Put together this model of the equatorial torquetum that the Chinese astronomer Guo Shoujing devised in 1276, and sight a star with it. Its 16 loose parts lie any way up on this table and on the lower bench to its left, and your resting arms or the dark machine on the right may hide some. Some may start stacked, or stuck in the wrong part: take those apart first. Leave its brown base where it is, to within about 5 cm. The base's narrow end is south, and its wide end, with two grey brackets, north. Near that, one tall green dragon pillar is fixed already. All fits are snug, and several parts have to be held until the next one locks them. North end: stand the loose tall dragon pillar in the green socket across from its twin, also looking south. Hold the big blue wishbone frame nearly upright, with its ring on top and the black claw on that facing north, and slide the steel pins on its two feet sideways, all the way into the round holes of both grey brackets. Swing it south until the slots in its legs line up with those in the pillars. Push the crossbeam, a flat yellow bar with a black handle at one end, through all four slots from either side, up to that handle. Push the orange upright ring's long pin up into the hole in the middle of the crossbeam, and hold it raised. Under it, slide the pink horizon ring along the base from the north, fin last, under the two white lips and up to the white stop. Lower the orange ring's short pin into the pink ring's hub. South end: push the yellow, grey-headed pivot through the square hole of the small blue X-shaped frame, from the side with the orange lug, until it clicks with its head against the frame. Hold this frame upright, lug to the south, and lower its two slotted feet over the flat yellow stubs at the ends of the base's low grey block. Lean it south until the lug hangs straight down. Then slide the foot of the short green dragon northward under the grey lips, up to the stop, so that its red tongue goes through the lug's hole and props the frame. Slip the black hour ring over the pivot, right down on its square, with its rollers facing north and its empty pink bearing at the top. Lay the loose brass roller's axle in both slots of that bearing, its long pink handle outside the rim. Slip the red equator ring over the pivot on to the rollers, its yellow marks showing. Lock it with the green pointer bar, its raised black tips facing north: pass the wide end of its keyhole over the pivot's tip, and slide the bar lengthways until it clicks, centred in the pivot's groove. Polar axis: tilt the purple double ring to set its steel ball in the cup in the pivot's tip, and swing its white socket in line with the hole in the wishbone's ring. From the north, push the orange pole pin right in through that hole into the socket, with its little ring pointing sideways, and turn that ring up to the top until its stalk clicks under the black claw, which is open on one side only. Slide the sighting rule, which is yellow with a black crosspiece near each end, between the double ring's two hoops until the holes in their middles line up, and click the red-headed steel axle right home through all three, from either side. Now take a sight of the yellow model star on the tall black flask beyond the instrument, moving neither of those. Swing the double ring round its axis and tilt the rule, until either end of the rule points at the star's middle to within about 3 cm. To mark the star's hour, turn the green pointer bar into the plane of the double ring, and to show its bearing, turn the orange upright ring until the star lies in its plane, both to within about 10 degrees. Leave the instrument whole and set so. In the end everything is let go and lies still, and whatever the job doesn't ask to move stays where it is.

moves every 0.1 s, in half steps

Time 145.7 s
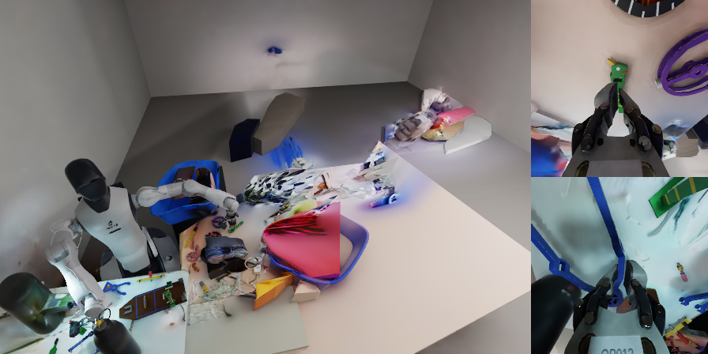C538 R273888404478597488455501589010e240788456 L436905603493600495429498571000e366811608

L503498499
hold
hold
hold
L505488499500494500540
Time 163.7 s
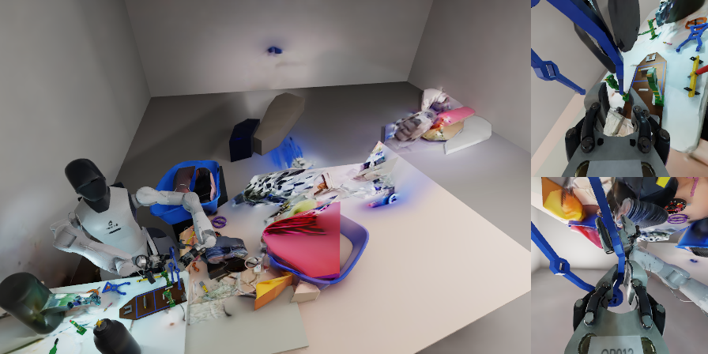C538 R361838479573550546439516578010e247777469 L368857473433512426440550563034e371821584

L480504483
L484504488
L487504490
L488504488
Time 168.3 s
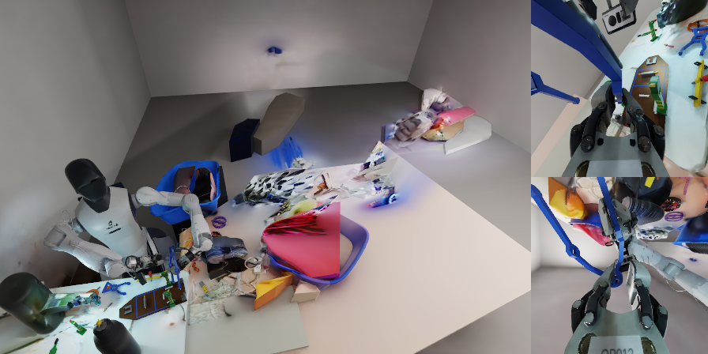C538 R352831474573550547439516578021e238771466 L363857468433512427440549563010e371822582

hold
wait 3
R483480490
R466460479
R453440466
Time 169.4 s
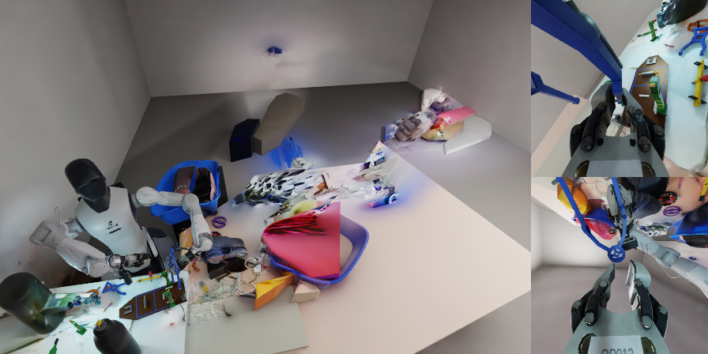C538 R340816465573549547440516578021e227763465 L363857468433512427440549563010e371822582

R495496497
R499504502
R499504502
R499504502
R499504502
R499504502
hold
Le509472494
Le515444483
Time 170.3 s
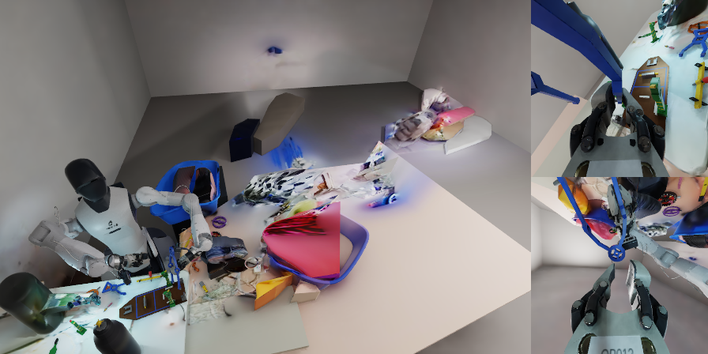C538 R339816465573550546440516578021e226763465 L363857468433510426439549562010e371819581

L501504503e515430476
L501506503e512430470
L501506503e507432465
L499506502e503436460
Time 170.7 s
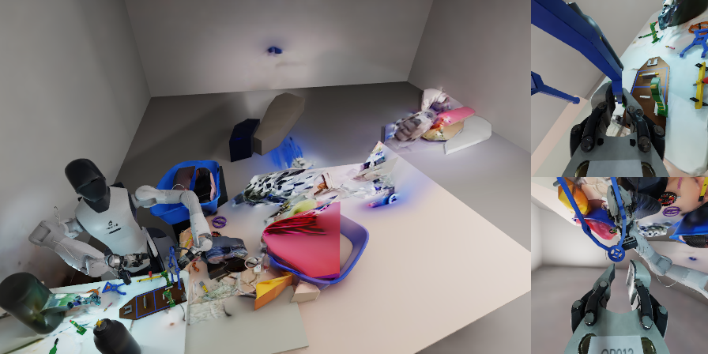C538 R339816465573550546440516578021e226763465 L363857468433510426439549562010e373806575

L501506503e499438455
L501506503e495440450
L501506503e490444447
L501506503e487450445
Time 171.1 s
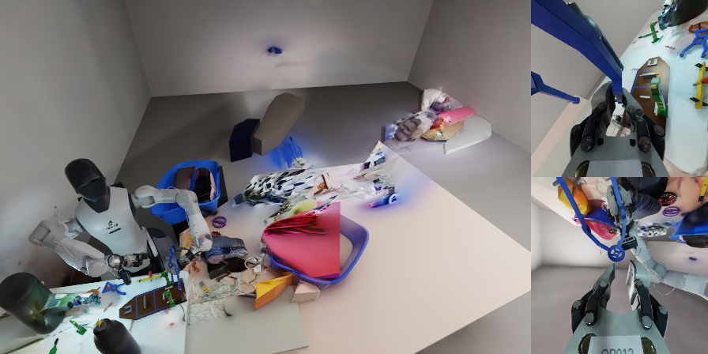C538 R339816465573550547440516578021e226763465 L363857467433510426439549562010e373796566

L501506503e488462455
L501506503
hold
hold
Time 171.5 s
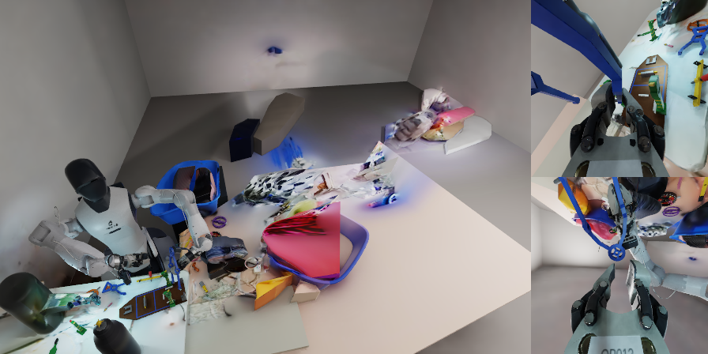C538 R339816465573550547440516578021e226763465 L363858468433512427440549563010e371791561

hold
L498514511513506498490
L495530523527512498490
L494550536545518495490
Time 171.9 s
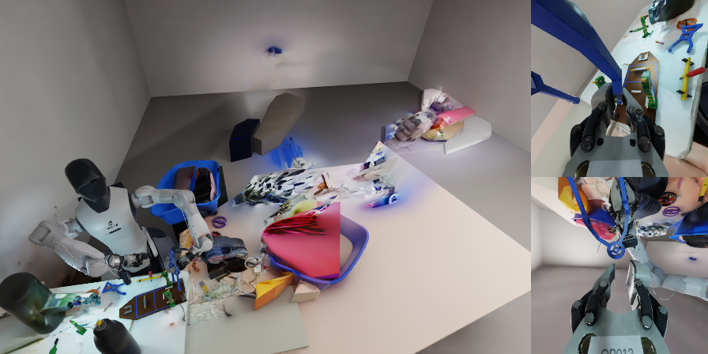C538 R339816465573550547440516578021e226763465 L362862472429522433444539573010e371790559

L493562545555522494490
L497558543552520492490e490498470
L498552538546518493490e492508471
L498538527534514498490
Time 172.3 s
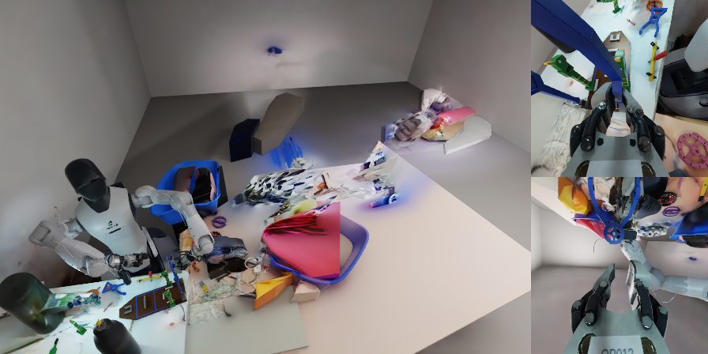C538 R339816465573550547440516578021e226763465 L361872481423544454456515588010e369789554

L496530518524512498490
L500526516520508498490
L500522516518506497490
L499514509510504499490
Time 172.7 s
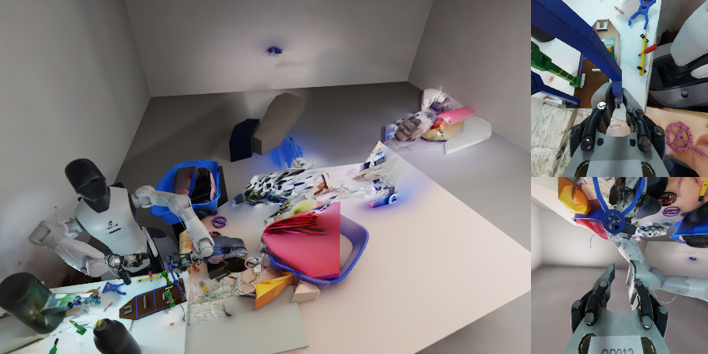C538 R339816465573550547440516578021e226763465 L361876484421551467462502593010e367791548

L500508504
L501506503
L499504502
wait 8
L501502498
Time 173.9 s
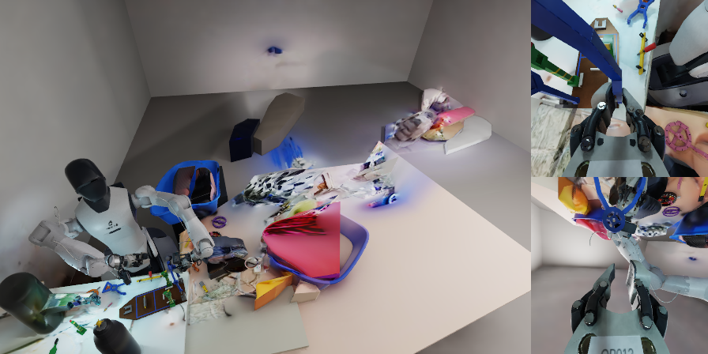C538 R339816465573550547440516578021e226763465 L361877484420551468463501593010e367792547

L503506495
L505506491501498498490
L504506490
L504502490
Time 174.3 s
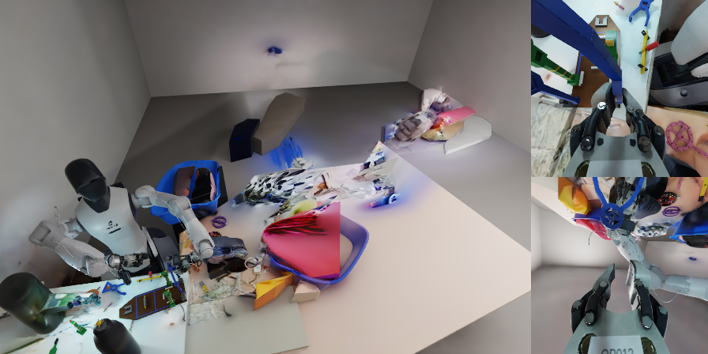C538 R339816465573550547440516578021e226763465 L361879483421552467462500592010e366793546

L504500490
L505498491
L504498490
L505500489
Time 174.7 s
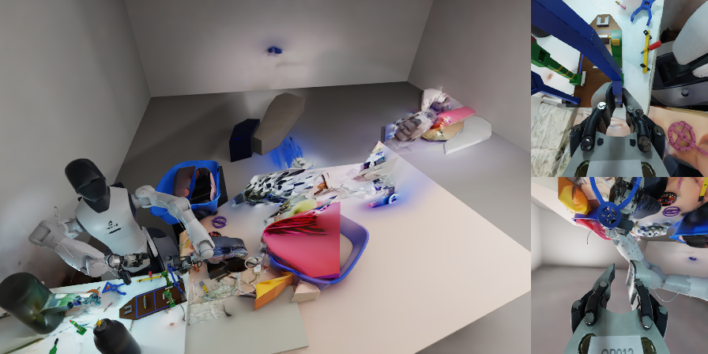C538 R339816465573550547440516578021e226763465 L362879482421552467462500592010e366794545

L505500489
L503500495e502512504
Le503508507
hold
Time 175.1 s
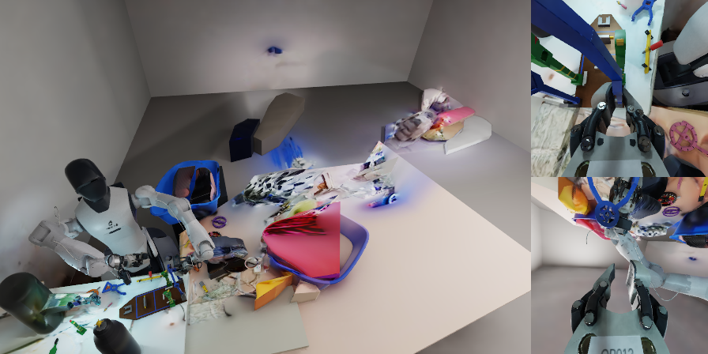C538 R339816465573550547440516578021e226763465 L362879481421552467462500592010e366795545

hold
hold
L502500497
L503500495
L502500492
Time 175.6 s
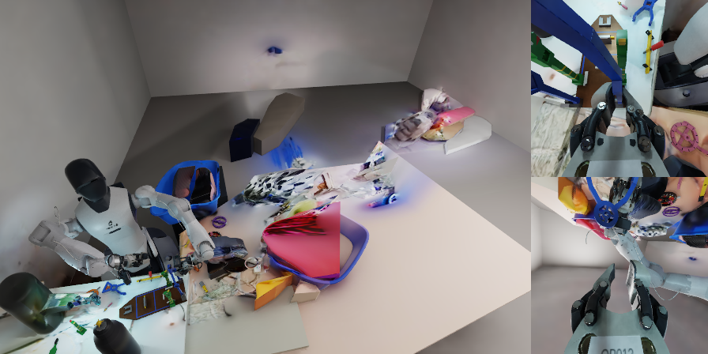C538 R339816465573550547440516578021e226763465 L363879480421552467462500592010e366796545

L504500490
L504500490
L504500490
L503500495
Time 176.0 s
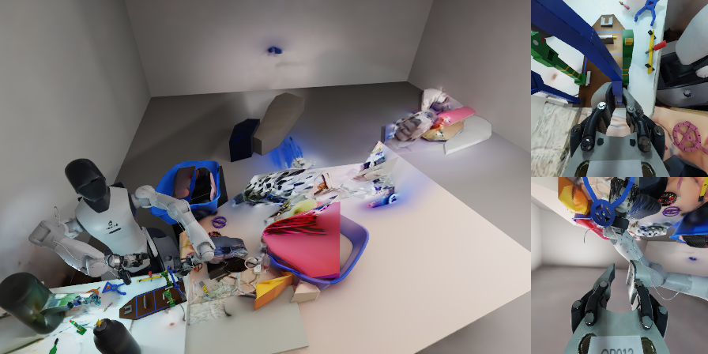C538 R339816465573550547440516578021e226763465 L363879478421552467462500592010e366797543

hold
hold
hold
R496504502513506501512 L496502500504500490490
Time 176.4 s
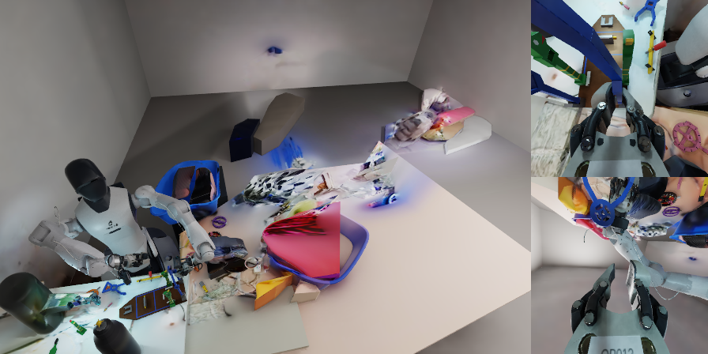C538 R339816465573549547440514579023e226763465 L363879478422553467462500592010e365797543

R494510506528510501512 L490502496508500484490
R491518499543516503509 L488502497509500477490
R493518496555522503500 L489504498509500477490
R493520493560526506500e471534456 L488504500509502477490
